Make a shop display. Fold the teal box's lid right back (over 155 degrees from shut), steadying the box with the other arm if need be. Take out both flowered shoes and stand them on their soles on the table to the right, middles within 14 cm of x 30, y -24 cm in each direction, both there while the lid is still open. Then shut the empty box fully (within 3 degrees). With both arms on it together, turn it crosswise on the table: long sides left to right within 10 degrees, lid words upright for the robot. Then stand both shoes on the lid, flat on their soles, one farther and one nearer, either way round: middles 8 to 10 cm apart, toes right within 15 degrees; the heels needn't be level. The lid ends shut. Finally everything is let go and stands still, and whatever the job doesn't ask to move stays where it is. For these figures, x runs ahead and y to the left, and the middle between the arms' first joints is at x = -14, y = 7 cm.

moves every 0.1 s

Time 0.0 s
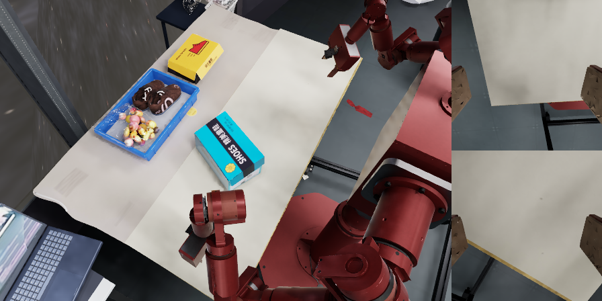C558 R597726486476596514486482597074e652715486 L486725313500600502554498584073e502708270

R496501498499499501500e499501499
R484502491498495503500e497503496 L498498499
R470506482496491506500e495506491 L498498499
R458508472493488510500e494509486
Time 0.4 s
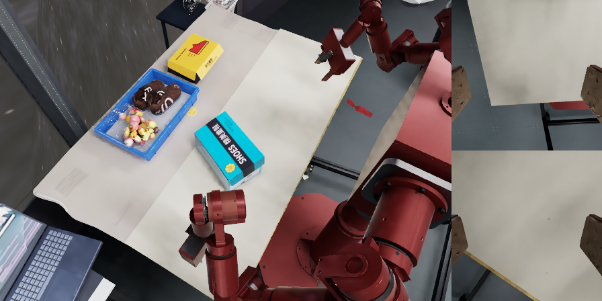C558 R588728481469595507478485596074e651717483 L486725313500600502554498584073e502708270

R450509463491486512500e493511482
R445508454490485513500e491512479
R443505447488485515500e491513476
R443502443487486517500e492513474
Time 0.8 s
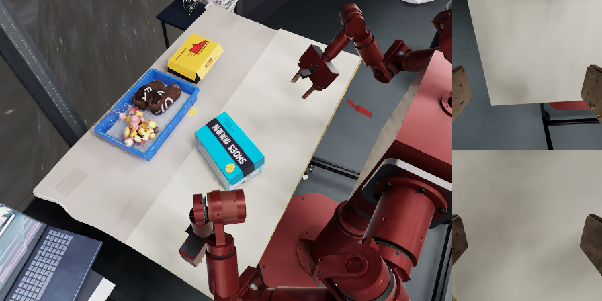C558 R564731460450585483458493591074e648722474 L486725313500600502554498584073e502708270

R446499442487488517500e493512473
R450495443487490516500e492510474
R456492448488493515500e493509475
R464491455489495513500e495507477
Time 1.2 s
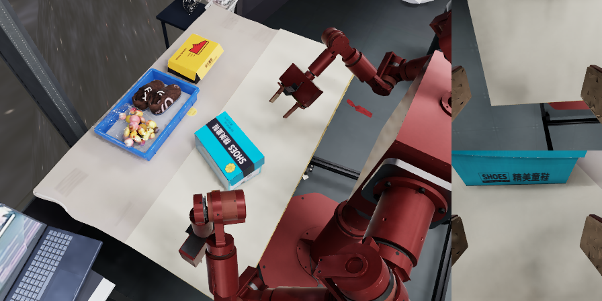C558 R544730436436567461447498585074e645727463 L486725313500600502554498584073e502708270

R471491464491496511500e496505481
R479492474493498508500e497504486
R488494485496500505500e498502492
R494497495e499500498
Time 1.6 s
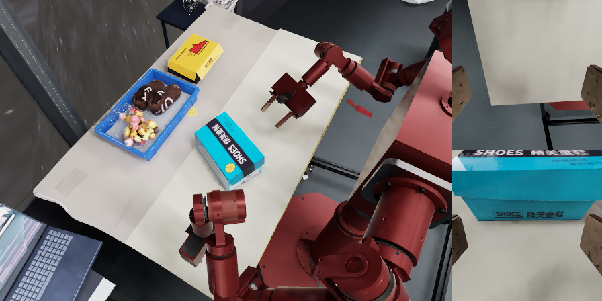C558 R537728426431557455444499583074e645728457 L486725313500600502554498584073e502708270

R498498501
R499498501
R498498501
R498498501
R499498501
R499499501
hold
R494503498499500500500e496500498
R479516493498500500500e491500492
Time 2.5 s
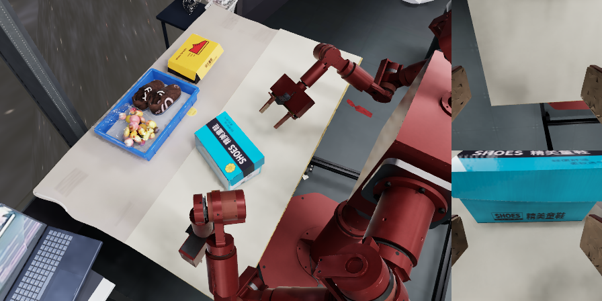C558 R534730425431556454444500583074e644728455 L486725313500600502554498584073e502708270

R464532487498500501500e486500484
R459545482e483500479
R463550479e482499479
R472546480501500499500e485498482
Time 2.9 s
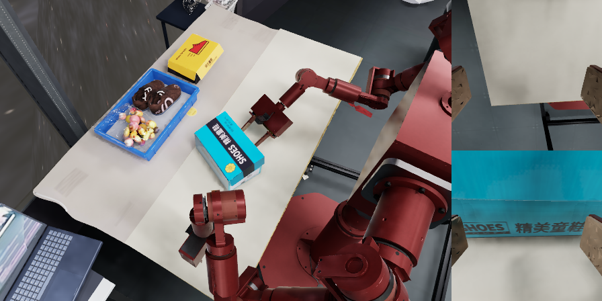C558 R518749418431555453444501583074e638728448 L486725313500600502554498584073e502708270

R484530486502500499500e489498488
R494511495e495499495
R499502499
hold
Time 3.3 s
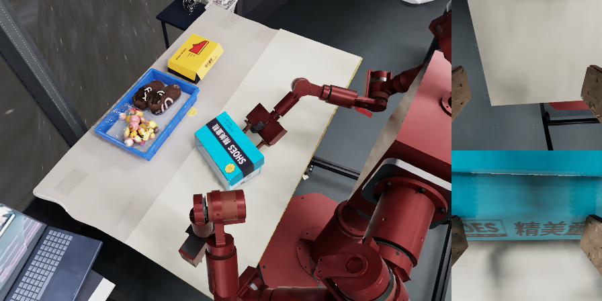C558 R516755415431556454444500583074e636728446 L486725313500600502554498584073e502708270

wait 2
R499485499
R499470499
R498464500
R498464499500499500500
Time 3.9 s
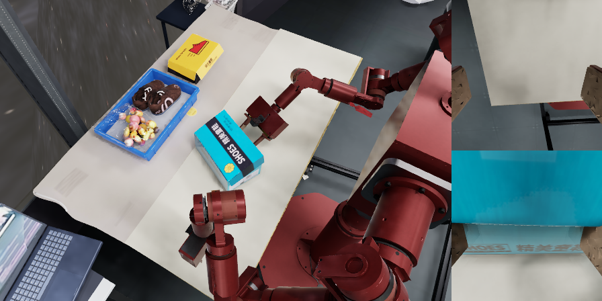C558 R515743415431556454444500583074e632726447 L486725313500600502554498584073e502708270

R494466497
R490467495
R489466493
R489466493
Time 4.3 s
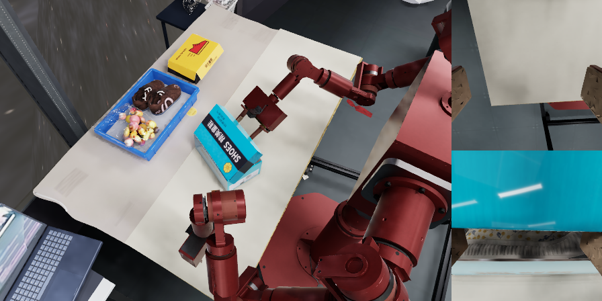C558 R511728412432556453444501583074e623722448 L486725313500600502554498584073e502708270

R485470490
R481474487
R484484489
R488492492
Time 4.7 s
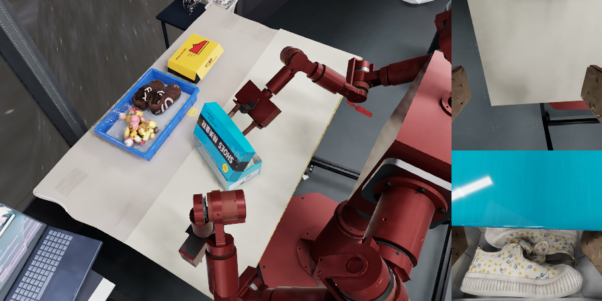C558 R504718408431556453444500583074e614716446 L486725313500600502554498584073e502708270

R489495493
R489495493
R489494492
R493496495e493494505
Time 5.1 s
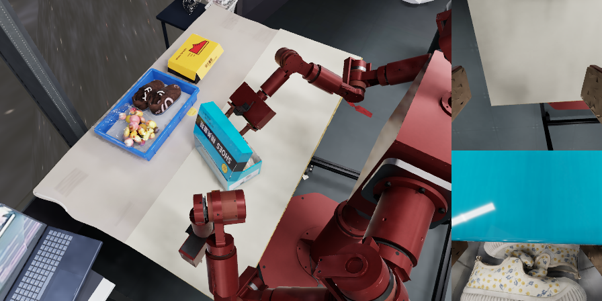C558 R500717405432556453444500583074e610713445 L486725313500600502554498584073e502708270

R490492493e489490505
R484488491
R501472501
R520459513
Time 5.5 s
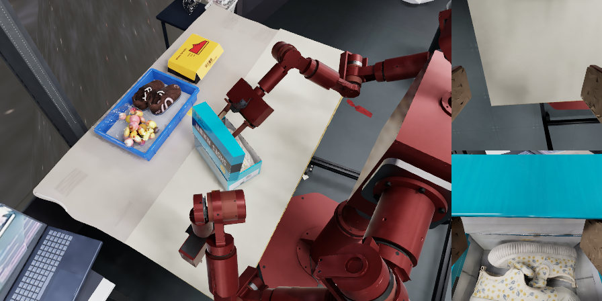C558 R499708404432556453444500583074e606709447 L486725313500600502554498584073e502708270

R513476510
R502495503
R500500500
hold
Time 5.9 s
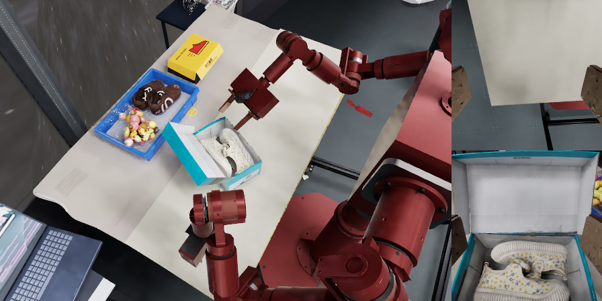C558 R501703406431556454444500583074e605708449 L486725313500600502554498584073e502708270

hold
hold
hold
hold
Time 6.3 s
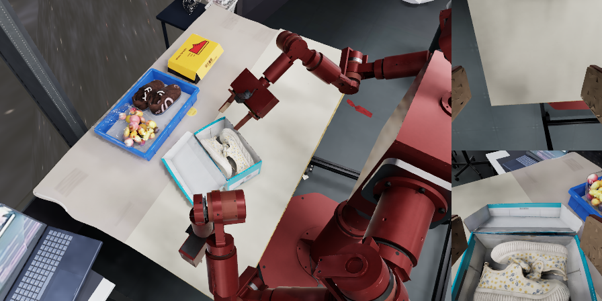C558 R501703406431556454444500583074e605708449 L486725313500600502554498584073e502708270

hold
R500500505499501498500e499498500
R502499517496505494500e496495501
R504497531493509489500e494492501
R508496542489511484500e490488502
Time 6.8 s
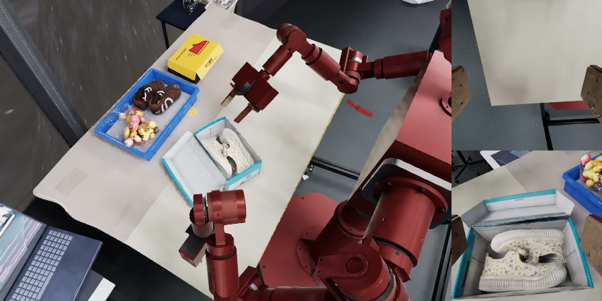C558 R503703416435561455453514587074e604706449 L486725313500600502554498584073e502708270

R515495546486512480500e489485503
R522494544483512478500e489484503
R528494538481511477500e490484504
R533494531480509477500e491484505
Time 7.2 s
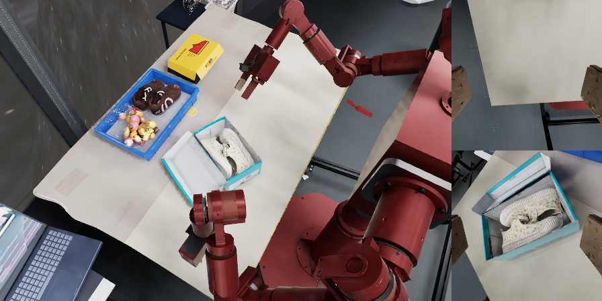C558 R513701434449569448480549585074e599699451 L486725313500600502554498584073e502708270

R534492523481507479500e492486504
R531491515484505483500e493488503
R524492509487503487500e495491503
R515495505492501492500e497494502
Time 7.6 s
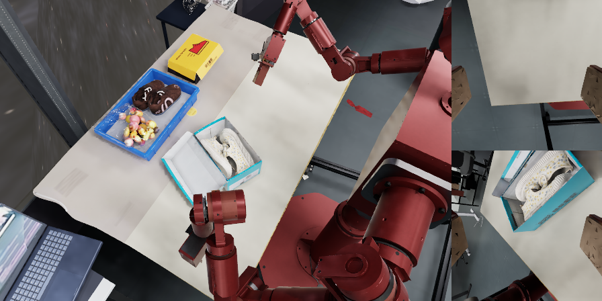C558 R525698440462567436500569572074e596695452 L486725313500600502554498584073e502708270

R505497502497500497500e499497501
hold
hold
hold
hold
